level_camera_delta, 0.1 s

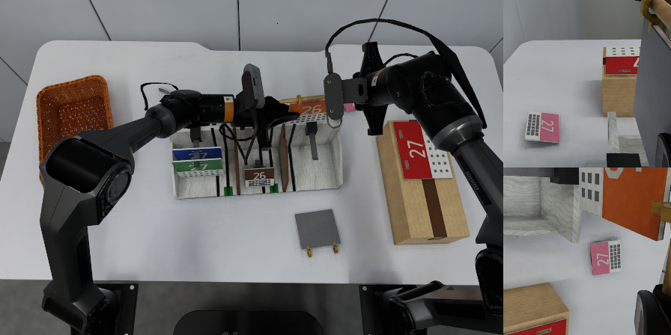R 210 592 391, -6 87 49, -12 -49 86, 16. L 89 654 381, 96 26 14, 13 3 -99, 5. Camera 877, 1 93 37, 100 -1 0

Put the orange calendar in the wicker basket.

R504500500500500500484 L500500500500500500495
